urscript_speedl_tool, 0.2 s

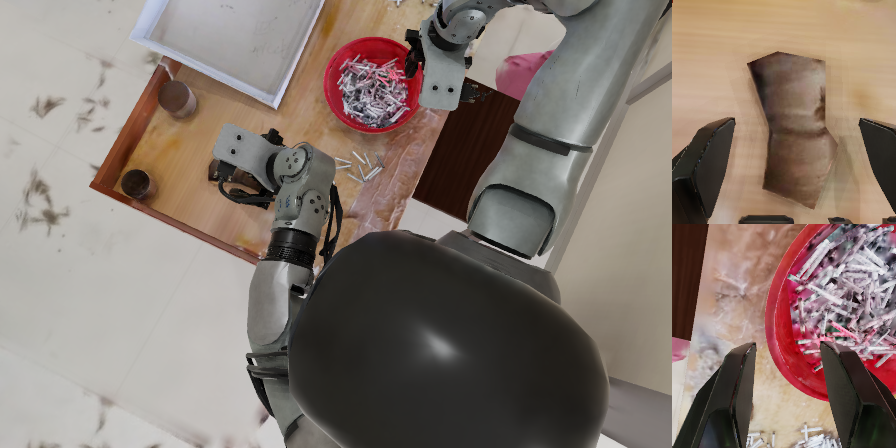R 128 617 321, -11 99 -2, -99 -11 11, 33. L -142 667 194, -64 73 24, 36 1 93, 74. Camera 704, 0 99 16, 100 0 0

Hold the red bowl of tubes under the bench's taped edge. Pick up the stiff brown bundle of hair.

speedl(in_tool([0.020, 0.004, 0.060, 0.01, 0.00, -0.02]), a=5) # right
rq_move(155) # right
speedl(in_tool([-0.041, 0.007, 0.044, -0.01, 0.00, 0.03]), a=5) # left
rq_move(25) # left
